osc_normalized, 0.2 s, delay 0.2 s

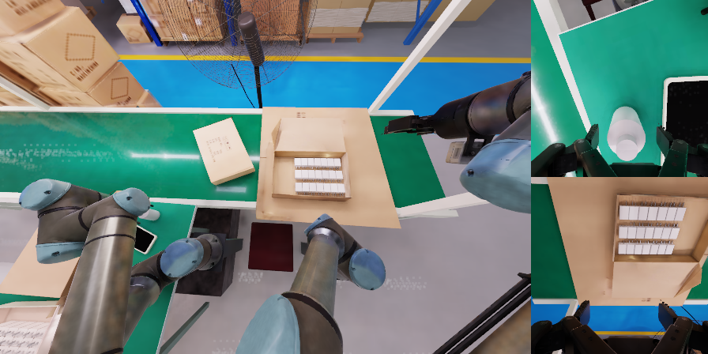R 375 -353 422, 48 2 -87, -2 100 1, 87. L 143 551 144, -2 1 -100, -94 34 2, 75. Camera 83 2 776, 37 5 -93, 5 -100 -4

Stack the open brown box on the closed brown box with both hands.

[0.000, 0.000, 0.000, 0.000, 0.000, 0.000, -0.99, 0.066, -0.072, 0.252, -0.002, -0.008, 0.013, -0.70]
